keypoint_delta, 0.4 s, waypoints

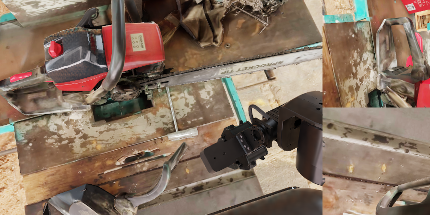R 163 710 100, -20 97 -10, -44 0 90, 39. L -295 650 -11, -2 59 81, 100 0 2, 107. Camera 758, 0 96 30, 100 0 0

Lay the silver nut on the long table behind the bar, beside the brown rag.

R552481522503501499499500508
